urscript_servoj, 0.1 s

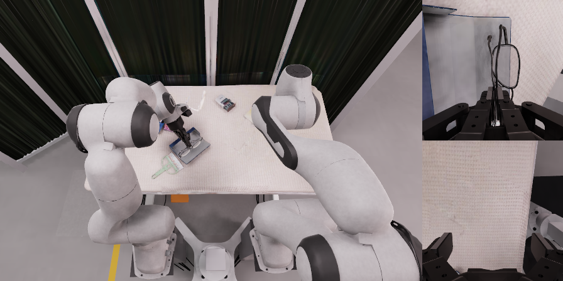R joints 1 -39 1 -154 0 112 46, 323 -244 296, -4 0 -100, -100 0 4, 85. L joints 1 21 -8 -129 -28 121 16, 415 105 70, -44 -39 -81, -60 -54 59, 3. Camera -144 14 1122, 48 -2 -88, -4 -100 0
servoj([0.0093, -0.6883, 0.0113, -2.6837, 0.0042, 1.9532, 0.8023]) # right
rq_move(0) # right
servoj([0.0171, 0.3619, -0.1465, -2.2448, -0.4826, 2.1046, 0.2714]) # left
rq_move(245) # left

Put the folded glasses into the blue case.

servoj([0.0404, 0.4693, -0.1421, -2.1357, -0.4909, 2.0373, 0.2877]) # left
rq_move(255) # left
